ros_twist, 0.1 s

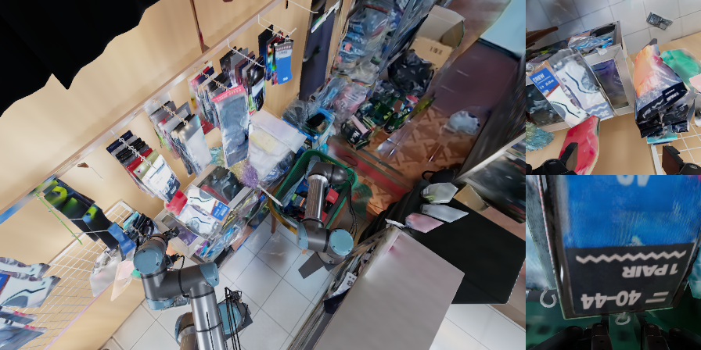R 576 -731 -520, 1 -22 -98, 91 40 -8, 30. L 376 364 426, 48 -2 -88, 1 100 -1, 88. Camera -45 150 1501, 37 -22 -90, -52 -86 0

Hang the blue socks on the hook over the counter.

right_twist: {linear: {x: 0.000, y: 0.000, z: 0.000}, angular: {x: 0.00, y: 0.00, z: 0.00}}
right_gripper: {position: 0.000}
left_twist: {linear: {x: 0.000, y: 0.000, z: 0.000}, angular: {x: 0.00, y: 0.00, z: 0.00}}
left_gripper: {position: 0.088}
